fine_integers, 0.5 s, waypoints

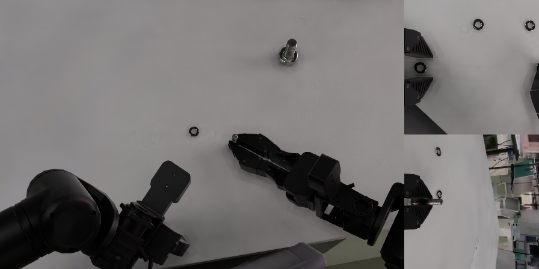R 475 -65 30, 68 68 -29, 71 -71 0, 9. L 336 90 15, 13 -14 -98, -71 -70 1, 32. Camera 158 59 1033, 33 -6 -94, -17 -98 0
47532,-6465,2975,-20428,-8478,-15166,922,33579,8962,1469,28123,-11729,2770,3151

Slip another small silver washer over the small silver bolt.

47525,-6443,3007,-20394,-8460,-15242,0,33609,8975,1496,28139,-11720,2727,1212
